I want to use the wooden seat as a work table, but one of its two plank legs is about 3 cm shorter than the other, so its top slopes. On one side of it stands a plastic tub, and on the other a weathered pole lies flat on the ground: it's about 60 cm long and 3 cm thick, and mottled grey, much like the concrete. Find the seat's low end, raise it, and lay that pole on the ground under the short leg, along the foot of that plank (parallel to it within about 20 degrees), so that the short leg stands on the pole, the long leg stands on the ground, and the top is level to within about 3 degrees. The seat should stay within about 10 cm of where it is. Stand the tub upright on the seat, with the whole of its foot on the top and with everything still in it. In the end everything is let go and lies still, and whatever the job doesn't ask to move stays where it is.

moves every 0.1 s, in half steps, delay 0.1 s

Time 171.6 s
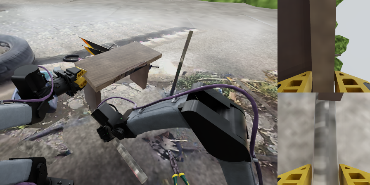C540 R470631342462579547577500563028 L450572370560499580496400502022

R502504502 L497600492470500499500
R500504502 L497600492470500499500
R500504502 L497600492470500499500
R500504502 L497600492470500499500
R500504502 L497600492470500499500
R500504502 L497600492470500499500
R500504500500500502533 L497600492470500499540
R500504502500500502533 L497600492470500499540
R502506500500500500528 L499610492466500501540
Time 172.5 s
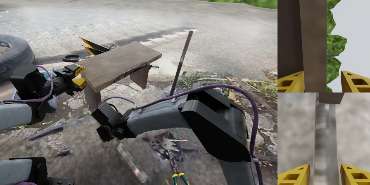C540 R470630342460578548578500563045 L450570369560495580494400499050

R511516493497500494500 L500630496458500504521
R515518491495498490500 L500634498454498504513
R515518491495500490500 L500640500448498503500
R515518493495500492500 L500642502444498503500
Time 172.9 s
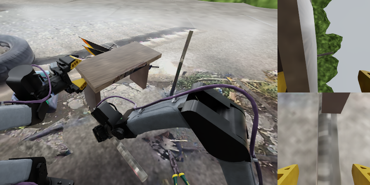C540 R468629343458576549578502563060 L450567368561489579494401490080

R513516491495498492500 L500642502444498503500
R513516493495500492500 L500642502444498503500
R517492484497498494500 L475636486450498504500
R520468476 L449630470454496506500
